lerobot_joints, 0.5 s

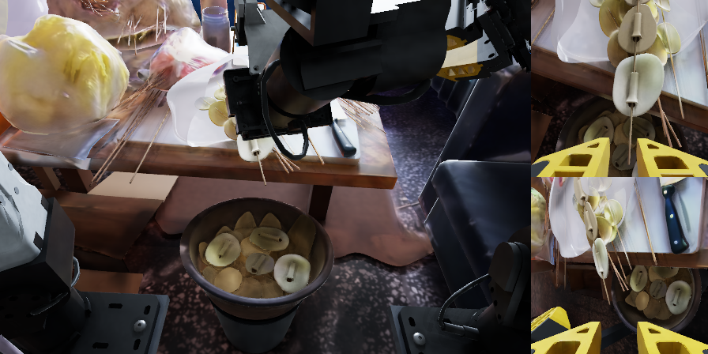R joints -12 66 59 -61 -42 6, 254 -170 637, 40 61 -69, -2 -74 -67, 19. L joints -69 87 61 -60 -46 -85, 209 29 574, 69 23 -69, 31 -95 0, 14. Camera -138 19 798, 73 1 -69, 3 -100 3
{"right_j1.pos": -12.1, "right_j2.pos": 66.2, "right_j3.pos": 58.6, "right_j4.pos": -61.4, "right_j5.pos": -42.4, "right_j6.pos": 6.2, "right_grip.pos": 20, "left_j1.pos": -68.5, "left_j2.pos": 87.0, "left_j3.pos": 60.8, "left_j4.pos": -60.4, "left_j5.pos": -46.0, "left_j6.pos": -84.5, "left_grip.pos": 15}

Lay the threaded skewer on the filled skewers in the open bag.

{"done": true}
